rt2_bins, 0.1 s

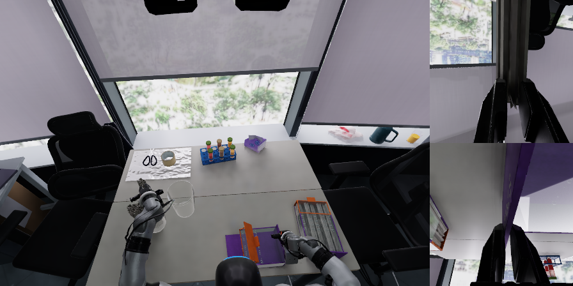R 256 -234 81, 46 2 -89, -3 100 1, 5. L 383 331 345, 80 47 -37, -51 86 0, 8. Camera -48 46 1020, 69 -1 -72, -4 -100 -3

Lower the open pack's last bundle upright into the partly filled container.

0 128 128 128 128 128 128 255 128 129 116 127 129 129 255
